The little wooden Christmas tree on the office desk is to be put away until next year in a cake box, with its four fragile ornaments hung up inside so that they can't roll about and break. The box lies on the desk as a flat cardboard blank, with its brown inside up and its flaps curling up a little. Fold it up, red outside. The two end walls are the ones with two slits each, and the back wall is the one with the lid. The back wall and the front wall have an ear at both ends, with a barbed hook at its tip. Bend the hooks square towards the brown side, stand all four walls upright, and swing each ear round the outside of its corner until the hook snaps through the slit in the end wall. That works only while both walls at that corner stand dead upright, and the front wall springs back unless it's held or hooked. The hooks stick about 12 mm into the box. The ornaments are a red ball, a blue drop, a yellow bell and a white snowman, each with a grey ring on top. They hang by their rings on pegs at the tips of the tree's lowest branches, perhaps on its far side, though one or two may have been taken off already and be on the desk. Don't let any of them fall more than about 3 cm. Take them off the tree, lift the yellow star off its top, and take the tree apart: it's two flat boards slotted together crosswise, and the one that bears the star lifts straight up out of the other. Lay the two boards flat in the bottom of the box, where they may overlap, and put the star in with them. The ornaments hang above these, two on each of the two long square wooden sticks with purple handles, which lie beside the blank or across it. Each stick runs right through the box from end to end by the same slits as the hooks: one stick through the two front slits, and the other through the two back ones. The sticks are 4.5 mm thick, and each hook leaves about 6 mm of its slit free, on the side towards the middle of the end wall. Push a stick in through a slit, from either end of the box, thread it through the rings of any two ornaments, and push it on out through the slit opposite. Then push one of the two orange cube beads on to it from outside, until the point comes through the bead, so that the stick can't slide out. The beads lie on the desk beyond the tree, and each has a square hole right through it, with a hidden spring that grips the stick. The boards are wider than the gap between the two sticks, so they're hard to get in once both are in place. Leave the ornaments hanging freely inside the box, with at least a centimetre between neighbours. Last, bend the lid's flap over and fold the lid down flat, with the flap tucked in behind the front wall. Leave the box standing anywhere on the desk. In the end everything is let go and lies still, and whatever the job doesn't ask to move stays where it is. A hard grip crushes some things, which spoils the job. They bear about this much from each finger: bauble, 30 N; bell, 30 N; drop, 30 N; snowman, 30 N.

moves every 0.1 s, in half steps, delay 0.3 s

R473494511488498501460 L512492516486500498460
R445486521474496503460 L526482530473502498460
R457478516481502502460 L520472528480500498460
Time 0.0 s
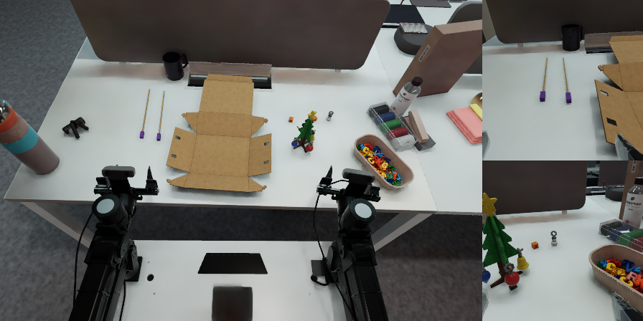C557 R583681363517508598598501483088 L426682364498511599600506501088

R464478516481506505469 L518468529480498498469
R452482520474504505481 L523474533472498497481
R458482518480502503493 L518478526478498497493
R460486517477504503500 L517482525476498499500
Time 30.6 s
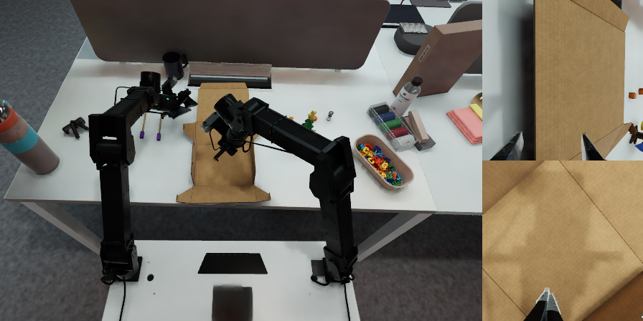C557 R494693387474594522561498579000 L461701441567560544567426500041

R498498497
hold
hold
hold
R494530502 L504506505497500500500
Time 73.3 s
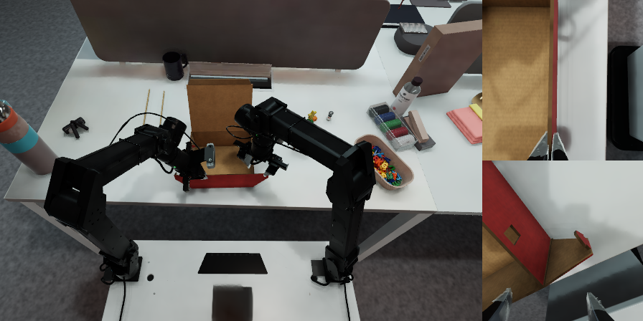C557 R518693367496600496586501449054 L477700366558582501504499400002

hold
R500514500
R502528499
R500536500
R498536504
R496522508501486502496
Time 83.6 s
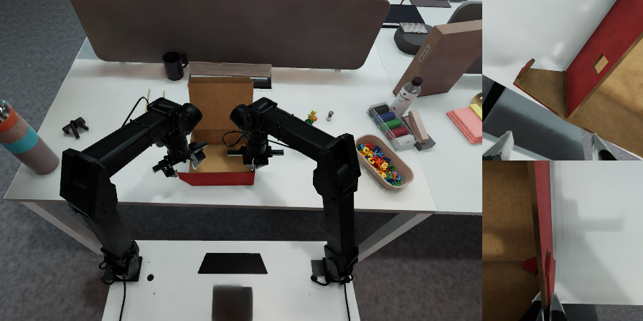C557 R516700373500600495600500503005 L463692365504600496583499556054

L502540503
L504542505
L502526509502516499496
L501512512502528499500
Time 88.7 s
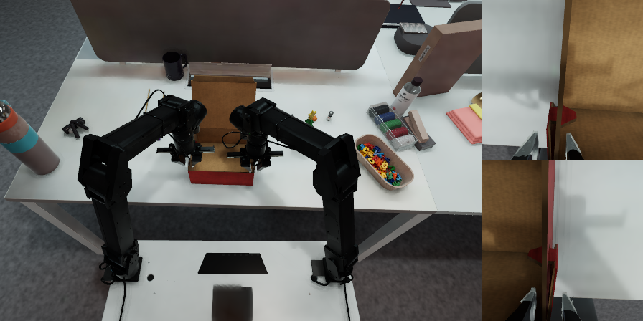C557 R516700372500600493600501505019 L463700375500600498600500504019

R500468500 L502466499
R502456499 L502456499
R503454495 L499454496
R506456495 L498454497
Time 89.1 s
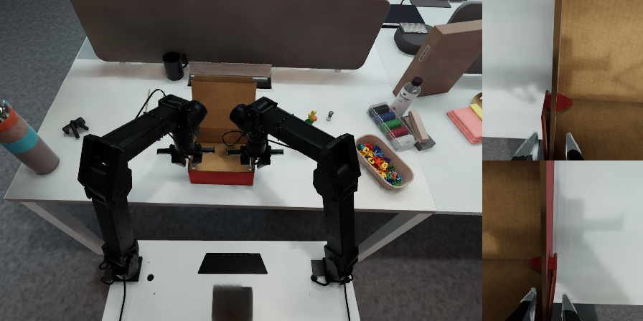C557 R516698374499600496600501503019 L464698374501600495600499504019

R506456495 L496454498
R533474507508494501514 L479470522503500500511
R561490516518490504514 L459488542507500499511
R566498522521488504508 L453500553508500501506
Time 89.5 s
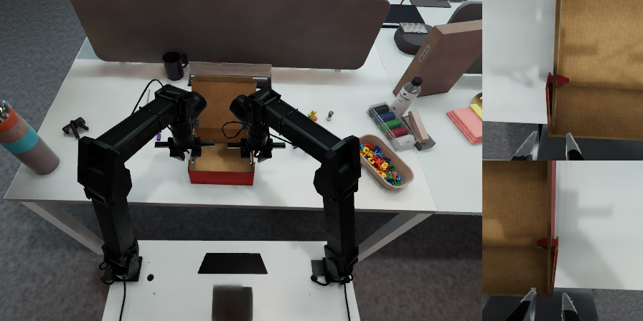C557 R516690374499600496600501503019 L464690374501600496600499504019

R563498532525486506500 L453502557510500503500
R564502529526484507500 L456502560512500503500
R564500529526484507500 L455502559511500501500
R563498532528484506500 L453508560511500501500
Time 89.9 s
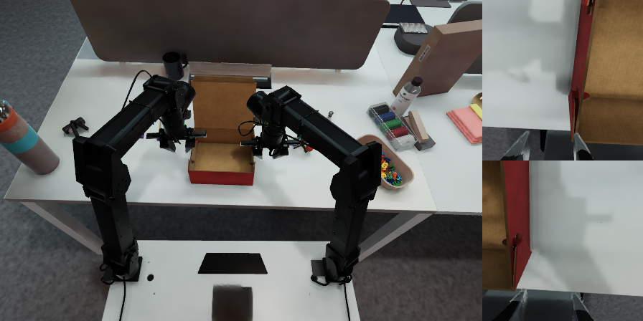C557 R528687376497600506600503508033 L456687382501600500600499505030

R563500532528484506500 L453514560511500501500
R559500530526486507500 L458516556511500501500
R552502530526484507500 L459522558511502501500
R550504532529482508500 L456528560512502503500
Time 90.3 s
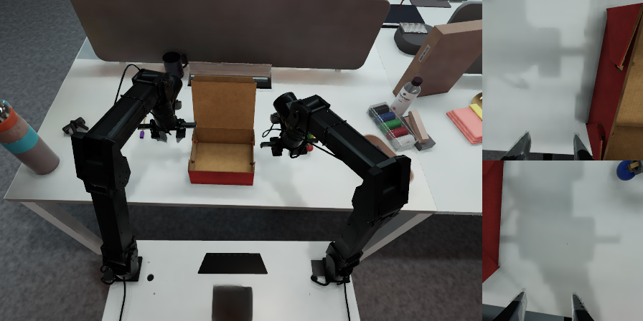C557 R542688380492597522599505516033 L448689392501600506600499506030

R546504530526484507500 L461530557510500503500
R538506531526484507500 L459532555511500501500
R533510532527482509500 L459538555511500501500
R529510530527482509500 L461538554511500501500
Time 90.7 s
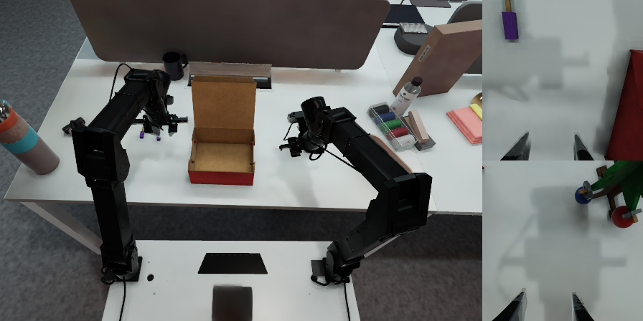C557 R552689384487593534597505522033 L441693401500599510600499506030

R525510531529482508500 L461540554511500501500
R520512532529482508500 L461540557511500501500
R518514532529484508500 L462536555511500501500
R507504522519488505500 L477520536508500501500
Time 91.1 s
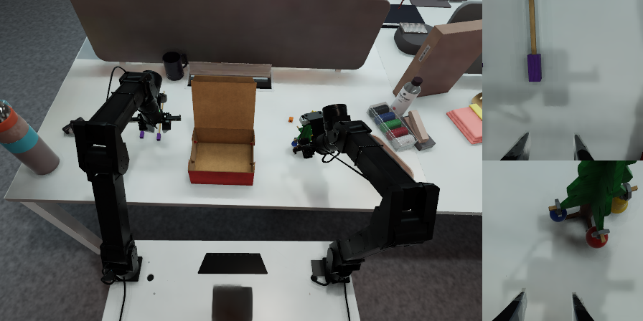C557 R560691388480587546595506530033 L433701410500599515600500506030

R509504524522488505500 L492504519507502499500
R513510526526486507500 L501496512
R515514526526484507500 L502496509
R507506522519488505500 L501496504
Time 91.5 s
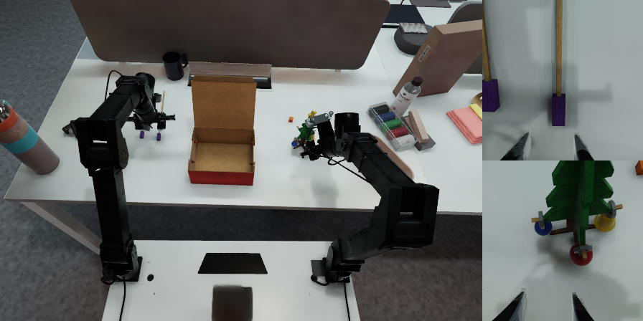C557 R564695392474579555593504537033 L427707417499598519600500507030

R502504519517488505500 L501498504
R502504516515490506500 L501498504
R504506515514490504500 L500496503
R504504515514492504500
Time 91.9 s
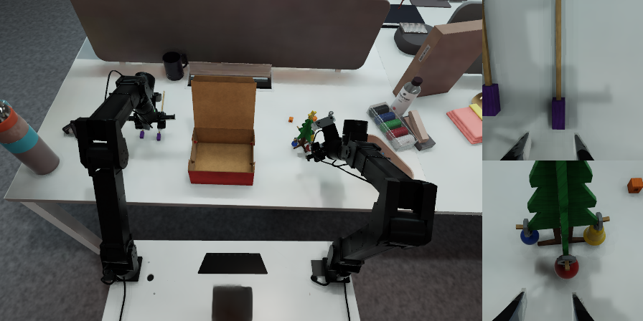C557 R568697395469572562590502543033 L427707417499598520600500506030

R503506513514492504500
R503506513512492503500
R503504513512490503500
R500502510510492503500
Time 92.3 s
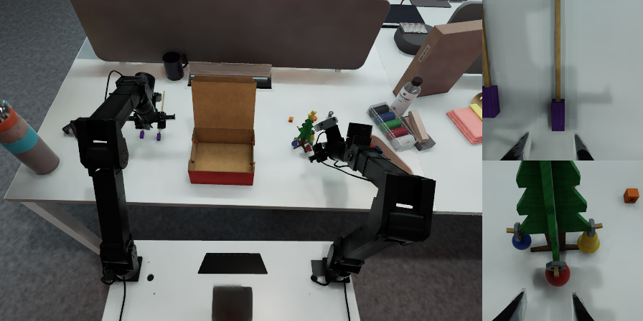C557 R570699397465567566589501545033 L427707417499598520600500506030

R497500505505494503500
R492498503504496502500
R494498502
R494498502
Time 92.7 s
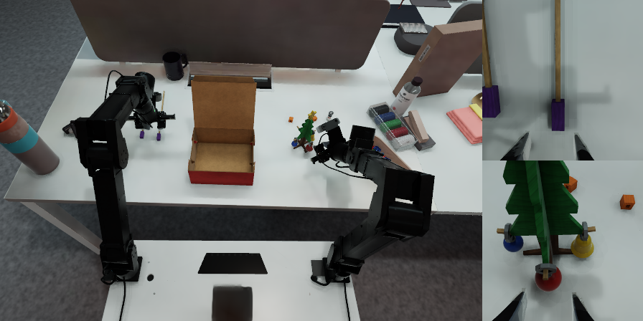C557 R571700398463563568588500548033 L427707418499598521600500506030

R494498502
R494498502
R496500501
hold
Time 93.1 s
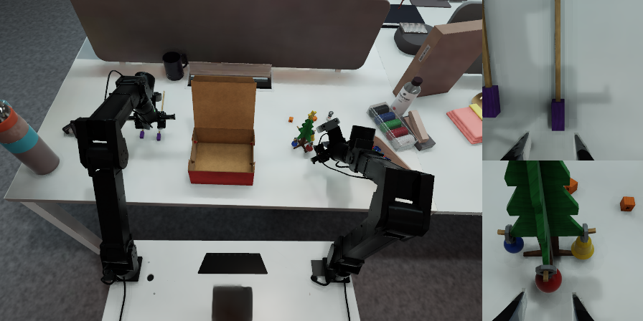C557 R571700399463562569588499548033 L427707418499598521600500506030

hold
hold
hold
R493508511
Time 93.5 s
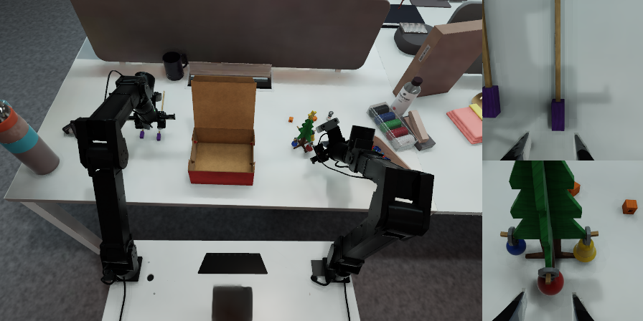C557 R570700399462562569587500549033 L427707418499598521600500506030

R486516518
R486514521500500500500
R493508521
R496506518
R498506517
R498504517
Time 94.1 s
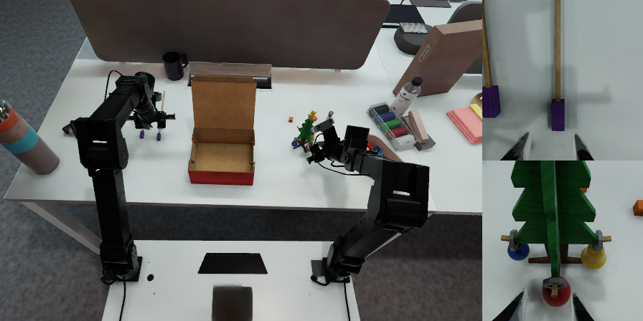C557 R568703401460562567586500551033 L427707418499598521600500506030

R500504516
R500506516
R500504513
R502500509500502500494
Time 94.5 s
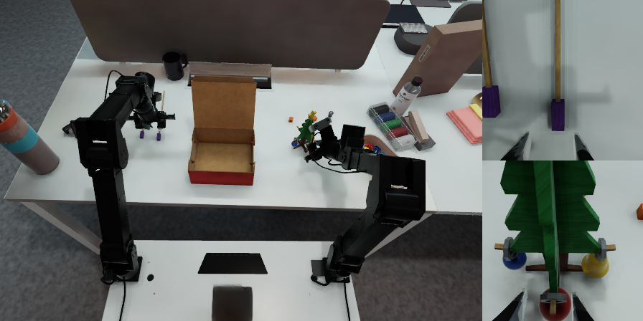C557 R566704403460562568586500551033 L427707418499598521600500506030

R504496505500502500494
R504498502500502500488
R504498502500502500488
R504498502500502500488
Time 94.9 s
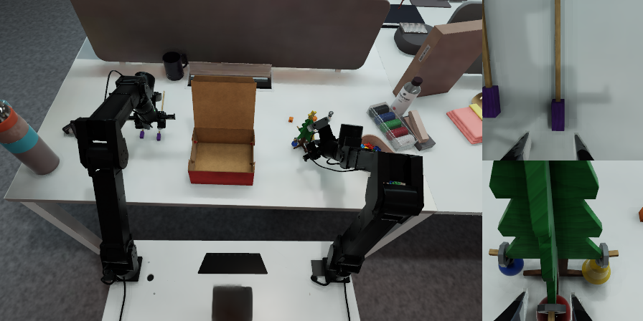C557 R566705405460562568586500551028 L427707418499598521600500506030

R503498500500502500491
R503498500500502500494
R501500502500502500494
R501500502500500500504
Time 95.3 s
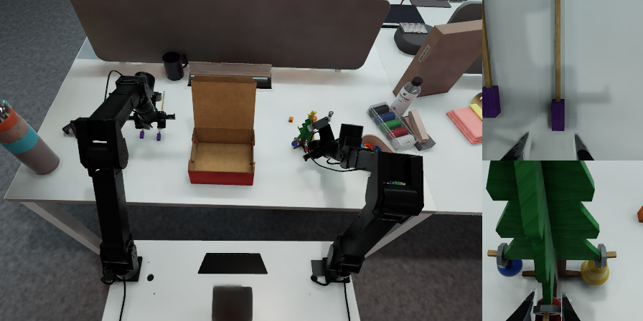C557 R566705405460562568586500550018 L427707418499598521600500506030

hold
hold
hold
hold
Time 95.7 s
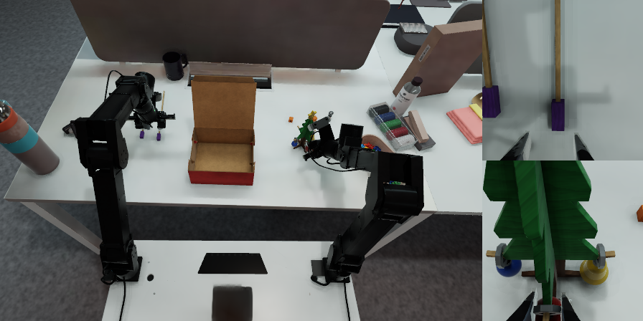C557 R566705405461562568587500550018 L427707418499598521600500506030

hold
L502516503
L504530505
L502538503
L504538502
L503532500
L503528500
L502528499
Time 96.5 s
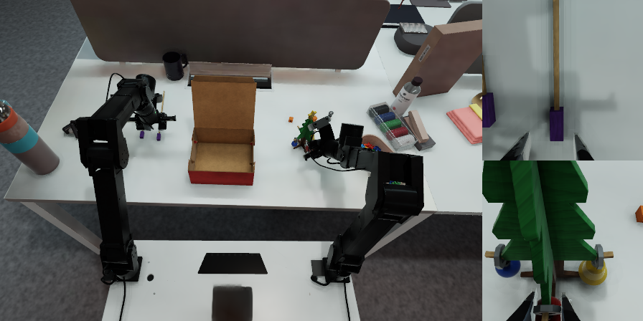C557 R566705405461562568587500550018 L428710419499598522600500506030

L503528498
L503528498
L502524496
L500520497497498500470
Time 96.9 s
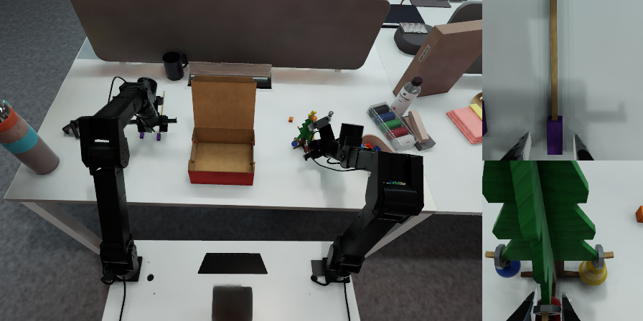C557 R566705405461562568587500550018 L428713419499598522600500506030

L500514497497498500470
L500512497497498500483
L500512497497498500491
L500512497497500500491
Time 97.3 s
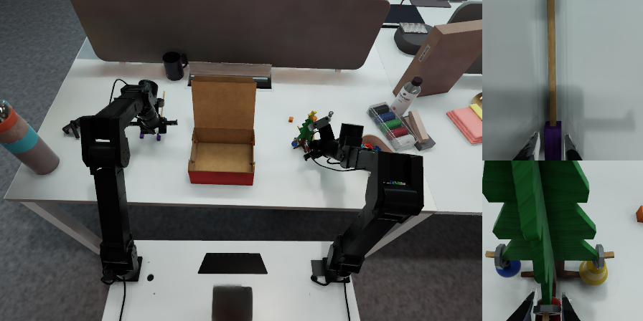C557 R566705405460562568587501550018 L428715419499598522600500506010

L500512497497500500491
L500510497
L500510497
L500510497
L500508497
L500508497
L500508497
L500508497
L500508497
L500508497
L500508497
L500508497
L500508497
L500508497
L500508497
L500508497
L500508497497500500514
L500508497497500500513
L500508497497500500510
L500492500
L501490502
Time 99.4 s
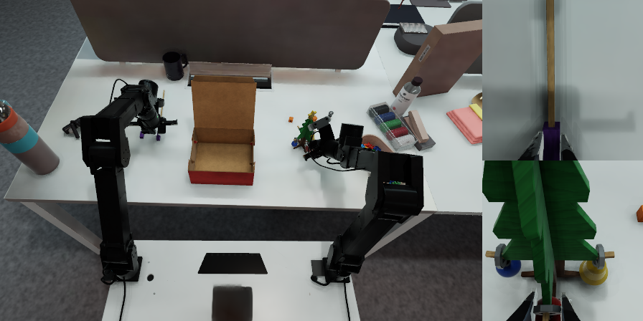C557 R566705405460562568587501550018 L428716419499598521600500506017

L500490500
L500490500
L501492502
L500496503
hold
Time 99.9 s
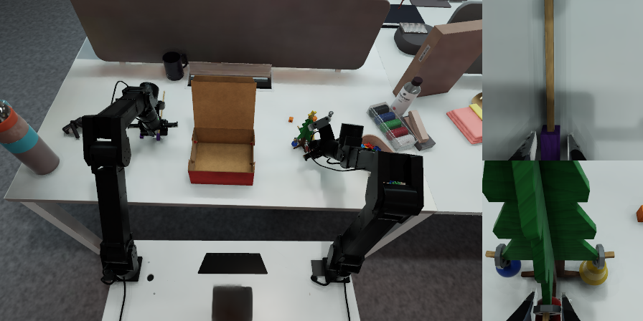C557 R566705405460562568587501550018 L428718418499598520600500506022

hold
hold
hold
L499502496
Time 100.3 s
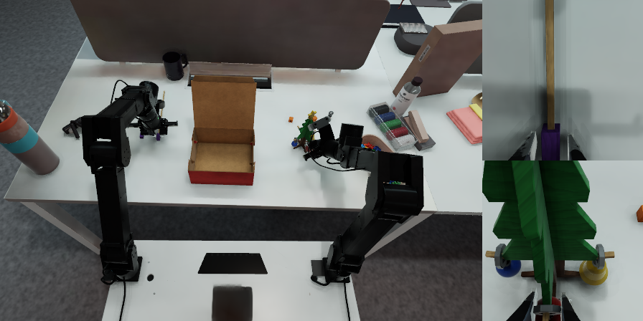C557 R566705405460562568587501550018 L428717419499598520600500506022

L498506491497500500500
L499504493
L500502497
L500502497498500501478
L499502498498500501478
L500502500500500500490
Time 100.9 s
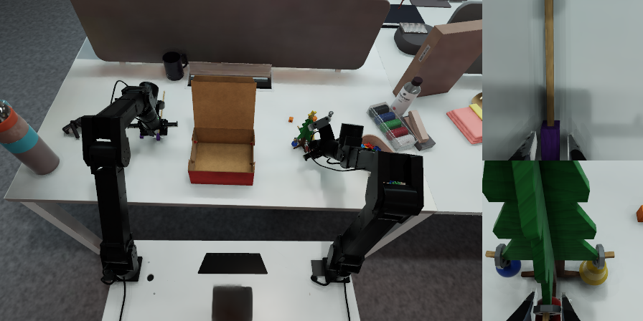C557 R566705405460562568587501550018 L428717418499598519600500506022

L500504500500500500490
L500504500500500500490
hold
hold
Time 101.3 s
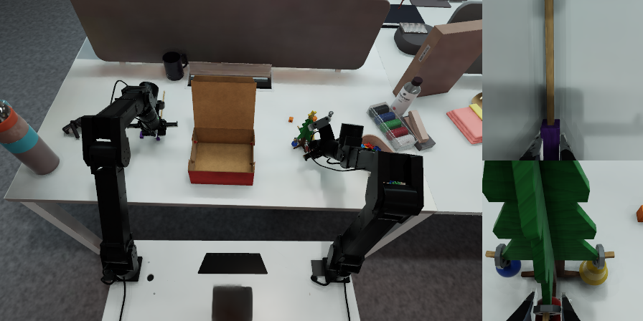C557 R566705405460562568587501550018 L428717418499598519600500506011

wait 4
R503496495 L499472498
R505494491 L499440498
R504494489 L499436498
R506494482 L490448490500512500490
R510494474 L481466482497524500490
R514492469 L470478478498536501490
R515492468 L467484478498542501490
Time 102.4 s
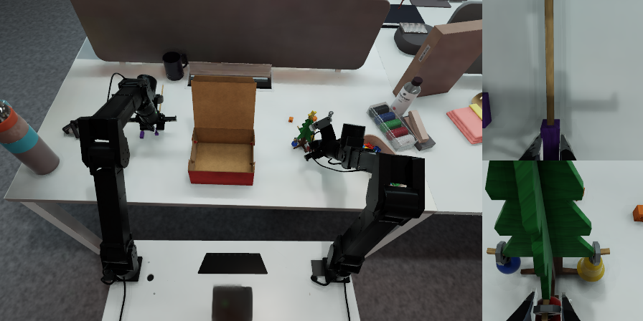C557 R567704404461562568587500550018 L428709418499598520600500505011

R516484465 L468490479500546500490
R514478463 L470490478500548500490
R493458472499494498500 L474490480501542502490
R476442483498488497500 L479490483501536502490
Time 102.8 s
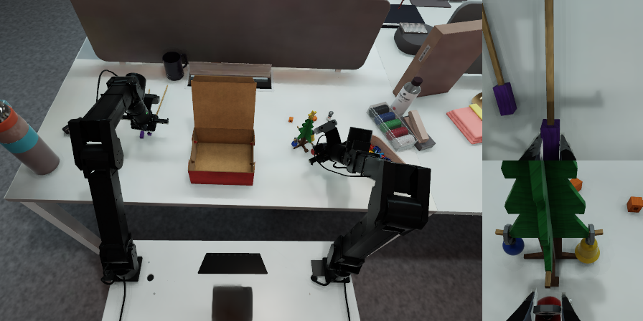C557 R570702399461561569587500549018 L423706415503598518599500486011

R466432489499484496500 L482490486500532500490
R477458490498490497500 L490492490500522500490
R467466488498488497500 L487492487500524500490
R456460489496486495500 L482490486500528500490
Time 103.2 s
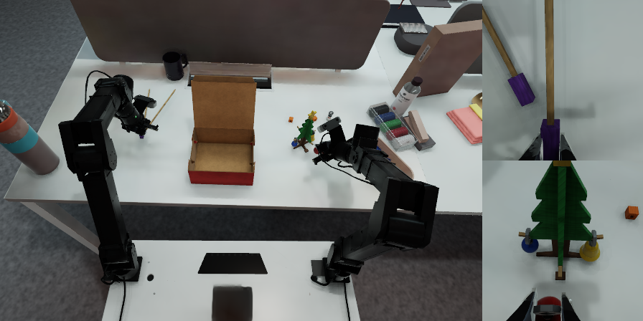C557 R568691396459561567584498554018 L417706411507598517592500461011

R451450493499486496500 L482490484499530498490
R444470493498486494500 L479490483500530500490
R434488491498486494500 L483490485500532500490
R427492491498486494500 L483490485502532499490
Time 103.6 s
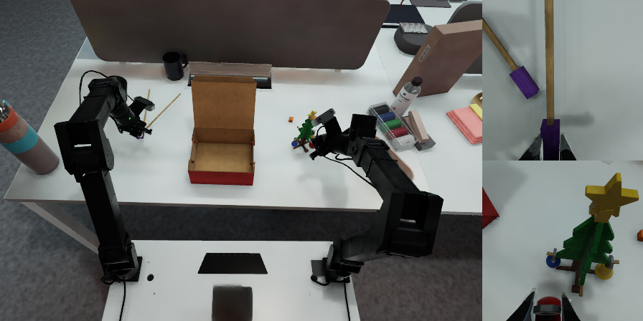C557 R562684394455562564580496560018 L414705410509598516587500450011

R428494496499488496500 L482490484499530498490
R426498497499490496500 L482490484499530498490
R426502497499490496500 L483490485499530498490
R452498500499494496500 L491494489500522497490
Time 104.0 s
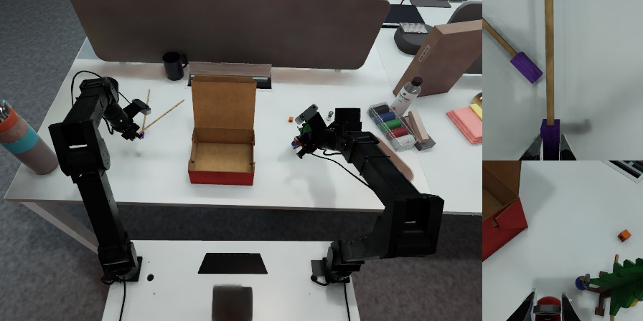C557 R549680393450564558572494569018 L410705407512598514577500436011

R451498503500494497500 L491496489500522497490
R440500502501492494500 L489498486499526498490
R423500497501488494500 L484498482499528498490
R450496501500494497500 L487498487499522498490
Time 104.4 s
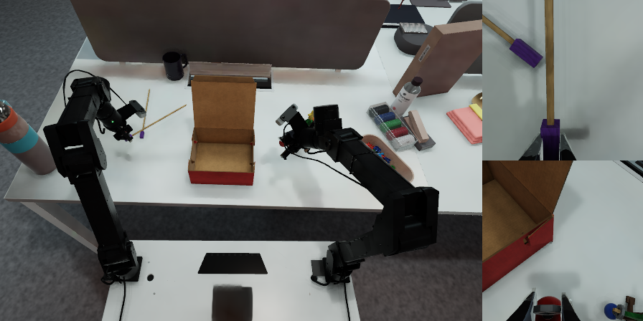C557 R535680392447566554566492574018 L406703405514598513565501424011

R451496503500494497500 L490498487498522497490
R440498502502492496500 L489496486498526497490
R423500497501488494500 L485496484498528497490
R449500500500492497500 L490498487498520497490
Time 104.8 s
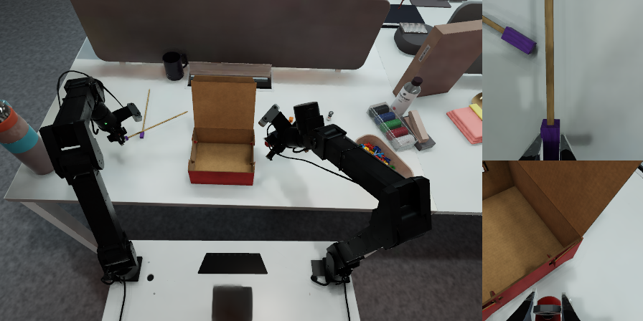C557 R524681392445567550561491579018 L403703404515598511555501417011

R450500501500494497500 L490498487498522497490
R439502500501492494500 L489498486498526497490
R423502497501488494500 L486496483498530497490
R452504497499492496500 L490498485499520498490
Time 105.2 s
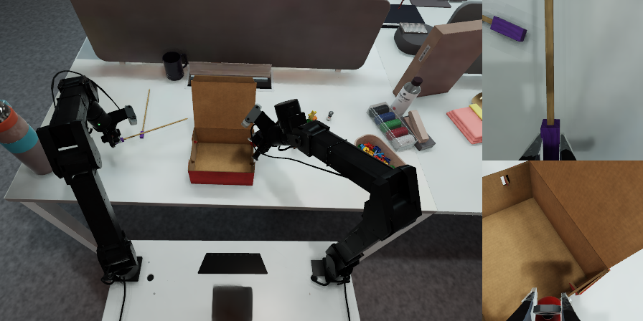C557 R512681392443568546554489583018 L400703402516598508542500409011

R453508499500494497500 L492498486499522498490
R442508500500494497500 L488496484498524497490
R423510497500492497500 L482494484498528497490
R449504500 L488498484498520497490
